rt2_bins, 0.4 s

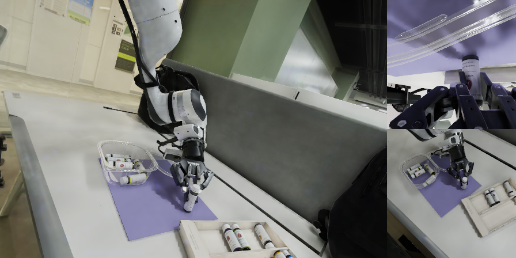R 545 -62 39, -44 -66 -61, 83 -56 2, 22. Camera 127 -320 345, 76 61 -24, 65 -68 34

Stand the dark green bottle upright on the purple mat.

0 128 127 129 127 129 128 245
